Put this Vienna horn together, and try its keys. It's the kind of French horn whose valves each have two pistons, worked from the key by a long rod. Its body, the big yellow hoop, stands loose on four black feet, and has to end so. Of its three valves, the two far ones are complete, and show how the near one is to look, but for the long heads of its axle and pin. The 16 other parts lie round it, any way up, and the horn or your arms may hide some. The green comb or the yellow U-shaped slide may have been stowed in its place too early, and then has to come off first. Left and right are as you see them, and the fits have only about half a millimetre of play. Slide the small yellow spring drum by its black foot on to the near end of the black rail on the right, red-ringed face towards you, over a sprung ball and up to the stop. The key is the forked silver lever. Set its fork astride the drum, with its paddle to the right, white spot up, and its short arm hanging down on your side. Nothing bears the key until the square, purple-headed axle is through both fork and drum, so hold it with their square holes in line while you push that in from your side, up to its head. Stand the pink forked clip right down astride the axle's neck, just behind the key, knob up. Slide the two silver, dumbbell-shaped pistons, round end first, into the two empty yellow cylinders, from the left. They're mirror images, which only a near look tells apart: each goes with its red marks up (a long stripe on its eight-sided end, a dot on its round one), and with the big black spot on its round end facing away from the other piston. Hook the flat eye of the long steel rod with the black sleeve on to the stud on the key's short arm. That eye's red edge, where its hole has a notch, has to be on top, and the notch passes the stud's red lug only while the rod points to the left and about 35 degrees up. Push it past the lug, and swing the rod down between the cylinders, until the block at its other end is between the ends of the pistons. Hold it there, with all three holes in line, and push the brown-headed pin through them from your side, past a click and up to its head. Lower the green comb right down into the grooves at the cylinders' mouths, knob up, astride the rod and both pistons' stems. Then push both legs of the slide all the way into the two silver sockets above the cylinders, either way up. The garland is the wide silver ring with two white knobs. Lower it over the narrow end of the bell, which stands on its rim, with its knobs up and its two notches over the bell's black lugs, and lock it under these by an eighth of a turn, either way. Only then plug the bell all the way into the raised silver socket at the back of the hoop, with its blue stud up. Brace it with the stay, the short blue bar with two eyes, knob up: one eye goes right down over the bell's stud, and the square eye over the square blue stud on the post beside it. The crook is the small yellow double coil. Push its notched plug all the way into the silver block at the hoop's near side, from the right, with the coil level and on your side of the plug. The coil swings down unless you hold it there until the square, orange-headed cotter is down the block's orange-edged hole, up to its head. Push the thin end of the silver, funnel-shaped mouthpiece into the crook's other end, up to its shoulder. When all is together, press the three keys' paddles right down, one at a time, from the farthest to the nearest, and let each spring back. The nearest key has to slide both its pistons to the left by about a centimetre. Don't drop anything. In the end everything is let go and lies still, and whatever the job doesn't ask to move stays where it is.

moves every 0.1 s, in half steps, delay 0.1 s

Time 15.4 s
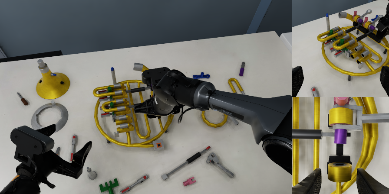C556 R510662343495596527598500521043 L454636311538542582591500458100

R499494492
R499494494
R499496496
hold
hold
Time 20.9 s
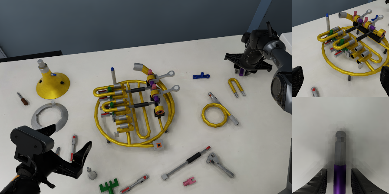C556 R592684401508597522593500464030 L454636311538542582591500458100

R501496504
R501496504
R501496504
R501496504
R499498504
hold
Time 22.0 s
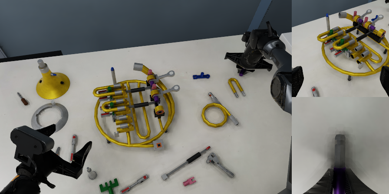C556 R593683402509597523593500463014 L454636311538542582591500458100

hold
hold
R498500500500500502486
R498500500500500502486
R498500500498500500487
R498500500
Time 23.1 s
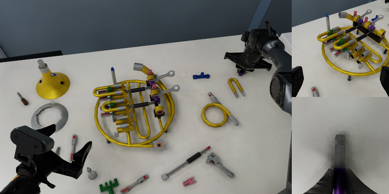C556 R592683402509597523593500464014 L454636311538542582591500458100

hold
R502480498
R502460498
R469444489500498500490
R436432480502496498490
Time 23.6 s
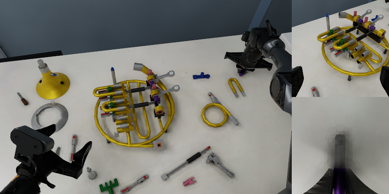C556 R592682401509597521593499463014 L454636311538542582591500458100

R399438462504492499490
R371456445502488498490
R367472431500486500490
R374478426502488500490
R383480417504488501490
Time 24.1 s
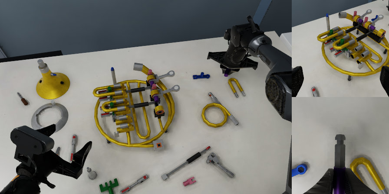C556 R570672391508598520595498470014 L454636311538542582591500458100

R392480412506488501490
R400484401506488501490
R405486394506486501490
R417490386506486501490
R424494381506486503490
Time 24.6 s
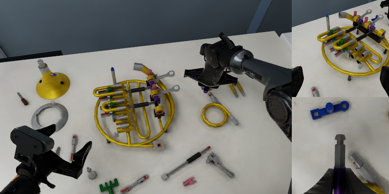C556 R549669369507598521598498478014 L454636311538542582591500458100

R437500373504484503490
R446502368503484505490
R461512364503484505490
R471518364503484505490
R482540396503488505490
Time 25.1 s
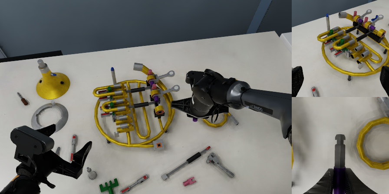C556 R538670341504598522599498489014 L454636311538542582591500458100

R489560427504490503490
R495564467504494503490
R496560487
R499540496
R499524496
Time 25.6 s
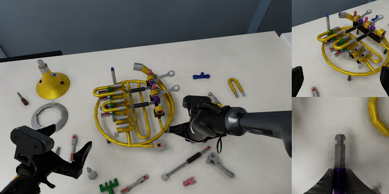C556 R536680330502597524600499493014 L454636311538542582591500458100

R501512496
R501508494
R503508494
R503508494
R503506494
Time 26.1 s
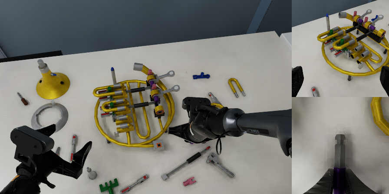C556 R536681330501597524600500494014 L454636311538542582591500458100

R501504496
hold
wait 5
R500504500
R500510500
R500512500
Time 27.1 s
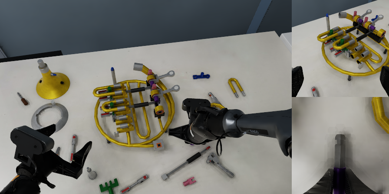C556 R536682330502597524600500494014 L454636311538542582591500458100

R500510500
R500506500
hold
hold
hold
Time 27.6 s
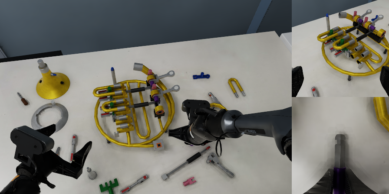C556 R536683330501597524600500494014 L454636311538542582591500458100

R500502500500502500517
R500502500500502500517
R500500500500500498513
hold
hold
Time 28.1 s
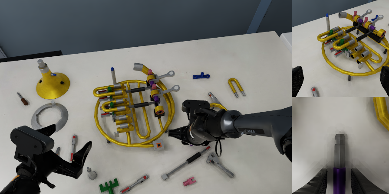C556 R536684330502597524600500494029 L454636311538542582591500458100

hold
R500488498
R501478496
R499456494
R497436491
R495446493
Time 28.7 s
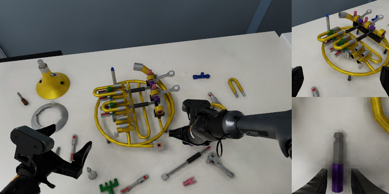C556 R537681329503597524600498495029 L454636311538542582591500458100

R494466497
R496484499
R493488503
R493488503
R493490503
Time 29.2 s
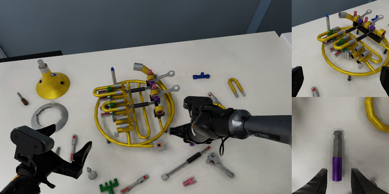C556 R537676328503597524600499494029 L454636311538542582591500458100

R496494501
hold
hold
hold
R522492491496488499510
R542482480495474495510
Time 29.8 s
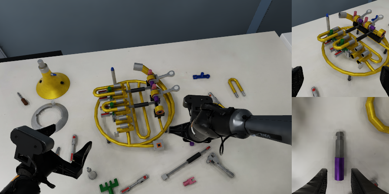C556 R536675328502597525600500495032 L454636311538542582591500458100

R564474464491460491506
R580474452488454488500
R580476442486448488500
R575478437485444490500
R565482431489442494500
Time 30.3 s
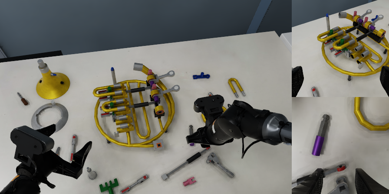C556 R548668322499598520597496525040 L454636311538542582591500458100

R558486430490440498500
R545494430492442501500
R537500433491444503500
R525518443495452503500
R517534454497460504500
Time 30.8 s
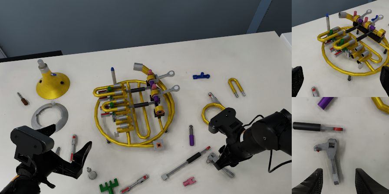C556 R557664309492599513579498561040 L454636311538542582591500458100

R508556473498476502500
R501570494500490502500
R499552504
R501532504
R502514500
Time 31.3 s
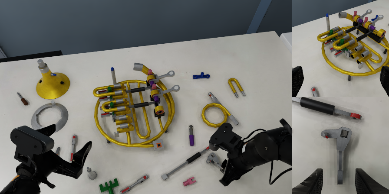C556 R558673305488599510569501572040 L454636311538542582591500458100

R504512499
R505512497
R505512497
R505508497
R502504498
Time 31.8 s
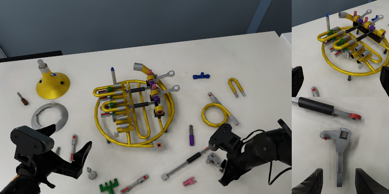C556 R558674305488599510569500572040 L454636311538542582591500458100

hold
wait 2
R500514502
R497524504
R497522504502498500500
R497520504
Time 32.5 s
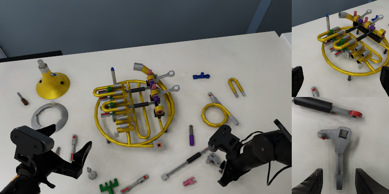C556 R558677305489599510570501571040 L454636311538542582591500458100

R495518503
R495518503
R495516503
R496516501502498500485
R496516501502498500485
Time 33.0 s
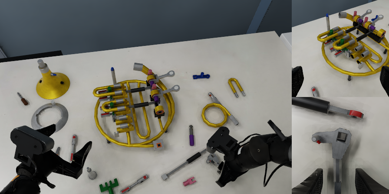C556 R558680306489599511570500571036 L454636311538542582591500458100

R494516499500496500492
R494510499
R496504499
hold
hold
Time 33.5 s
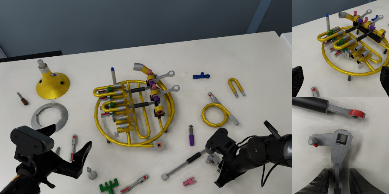C556 R558683306489599511570500571025 L454636311538542582591500458100

hold
R496500497
hold
R498500500500500500484
R500500500500500500484
R500500500500500500492
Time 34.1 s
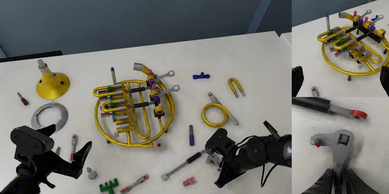C556 R558683306489599511569500572013 L454636311538542582591500458100

hold
hold
hold
R500500500500500500490
R500500500500500500490
R500500500500500500491
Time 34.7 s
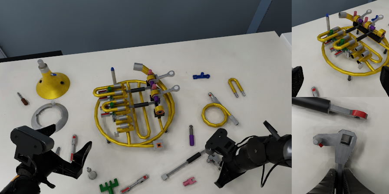C556 R558683306489599511569500572010 L454636311538542582591500458100

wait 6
R500480500
R500458500
R491442505504490501491
R482434511508478499491
R465438519512460498491
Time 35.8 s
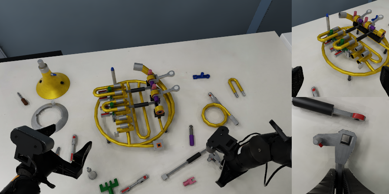C556 R557677305488599511568501573010 L454636311538542582591500458100

R454442523516448499491
R438442523522434499491
R428440519524426500491
R419438514529420498491
R416436509529418498491
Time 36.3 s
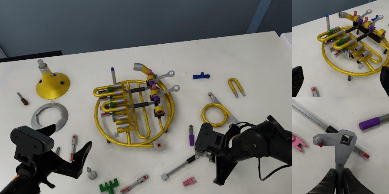C556 R545667309482597516534491593010 L454636311538542582591500458100

R413434502530416501491
R412432496532416501491
R409430486532418501491
R410428480532420503491
R413426472534420503491
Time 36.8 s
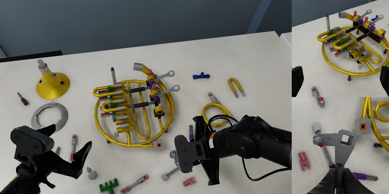C556 R527656307470593520478473594010 L454636311538542582591500458100

R416424467534420503491
R427426462532430505491
R437430464530438505491
R450438468525448506491
R460444471523456506491
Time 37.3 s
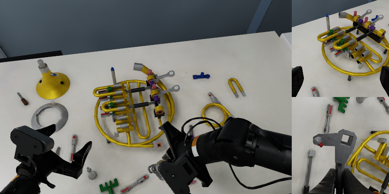C556 R511645300457589518438457565010 L454636311538542582591500458100

R476458482515472504491
R489472494510486504491
R496480501506496503491
R497482504506498503491
R497482504
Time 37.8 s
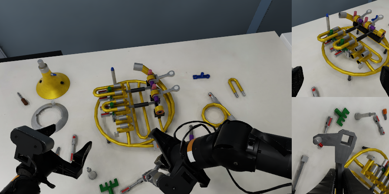C556 R507641296454587517429452552010 L454636311538542582591500458100

R499482504
R499484504
R500490502
R500496500
hold
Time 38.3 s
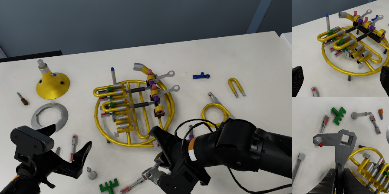C556 R507639297452586519430450550010 L454636311538542582591500458100

hold
hold
L521500495496506489460
L542500488490512476460
L571498475478520458460
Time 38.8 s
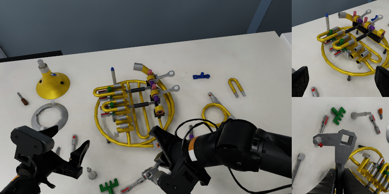C556 R507638297452586519430450551010 L455636311540542582590499457076

L590498466468524446478
L603494449457528441491
L607492438449532439500
L603492423440534442500
L597490414436536445500
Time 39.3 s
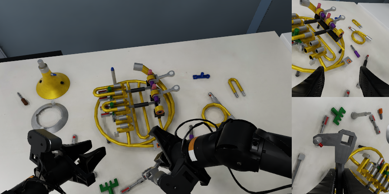C556 R507638297452586519430450551010 L472636302567540563574454451045

L582490416436532454500
L571490420439530462500
L561492435450524472500
L557496446457522479500
L557504471474514488500
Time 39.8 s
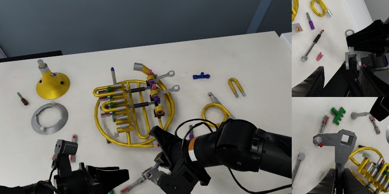C556 R507638297452586519430450551010 L487635287588536532546418466045

L558508493485508494500
L540504506494502497500
L520500511
L509496507
L505494505
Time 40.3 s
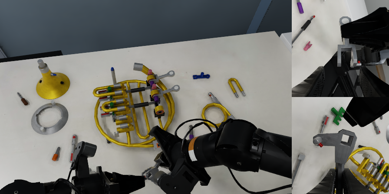C556 R507638297452586519430450551010 L495638285590536524542413473045

L503494505
L503494505
L501496504
hold
hold
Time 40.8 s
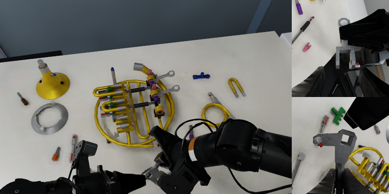C556 R507638297452586519430450551010 L495637285590535524541413473045

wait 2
L510500504
L519500505500502500500
L517498505
L515502506
L513506506
